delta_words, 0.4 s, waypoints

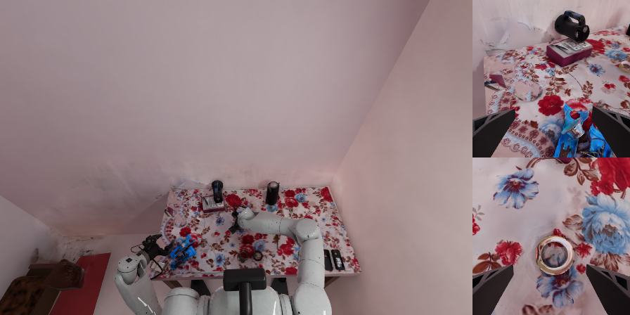R -8 1250 567, -24 93 28, 76 0 65, 74. L -391 1118 440, 33 57 75, 92 -2 -39, 90. Camera 1300, -1 73 68, 100 1 0

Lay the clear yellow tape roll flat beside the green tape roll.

R left 6 up 1 away 22 tipnear 2 cw 1 tipright 1 close 1
